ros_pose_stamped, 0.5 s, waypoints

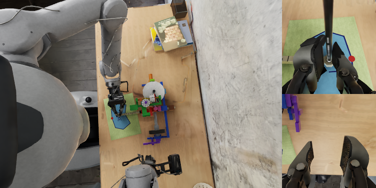R 344 -193 175, 23 0 -97, 5 -100 1, 42. L 200 47 59, 5 -94 -33, -100 -5 1, 7. Camera 310 -26 949, 2 19 -98, 99 -10 0
right_pose: {position: {x: 0.3443, y: -0.1927, z: 0.1754}, orientation: {x: 0.993, y: 0.025, z: 0.117, w: 0.003}}
right_gripper: {position: 0.0416}
left_pose: {position: {x: 0.2000, y: 0.0471, z: 0.0586}, orientation: {x: 0.592, y: -0.559, z: 0.419, w: 0.402}}
left_gripper: {position: 0.0068}

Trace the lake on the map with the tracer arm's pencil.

right_pose: {position: {x: 0.3441, y: -0.1926, z: 0.1755}, orientation: {x: 0.993, y: 0.025, z: 0.117, w: 0.003}}
right_gripper: {position: 0.0423}
left_pose: {position: {x: 0.1671, y: 0.0414, z: 0.0591}, orientation: {x: 0.585, y: -0.552, z: 0.427, w: 0.414}}
left_gripper: {position: 0.0000}
